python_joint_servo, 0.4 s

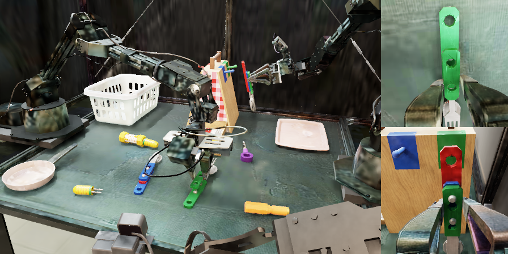R joints -66 24 17 91 65 -131, 355 -107 151, -8 97 -24, 100 8 0, 21. L joints -14 48 -34 1 77 79, -122 -69 39, 0 -1 -100, 2 100 -1, 19. Camera -727 -251 432, 87 29 -40, 32 -95 0
right.servo_j([-1.152, 0.418, 0.297, 1.596, 1.142, -2.279])
right.gripper.move(0.021)
left.servo_j([-0.246, 0.838, -0.597, 0.015, 1.351, 1.370])
left.gripper.move(0.019)

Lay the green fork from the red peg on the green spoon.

right.gripper.move(0.000)
left.servo_j([-0.251, 0.832, -0.593, 0.015, 1.336, 1.375])
left.gripper.move(0.000)
